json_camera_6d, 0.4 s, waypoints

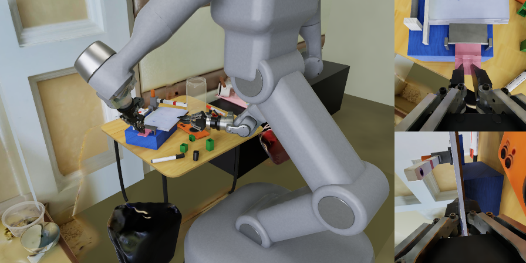R -82 -57 1445, -98 -11 19, 0 88 48, 11. L -222 1 1296, 19 53 83, 93 18 -33, 13. Camera 713, 0 -88 -48
{"right": {"position": [-0.082, -0.057, 1.445], "rotation": [0.215, -0.470, 0.856, -0.002, 0.876, 0.482], "gripper": 0.011}, "left": {"position": [-0.222, 0.001, 1.296], "rotation": [0.319, -0.829, 0.458, 0.928, 0.175, -0.330], "gripper": 0.013}}

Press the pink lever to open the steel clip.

{"right": {"position": [-0.086, -0.058, 1.447], "rotation": [0.206, -0.468, 0.859, 0.002, 0.878, 0.478], "gripper": 0.000}, "left": {"position": [-0.220, 0.010, 1.296], "rotation": [0.320, -0.825, 0.467, 0.928, 0.173, -0.330], "gripper": 0.012}}
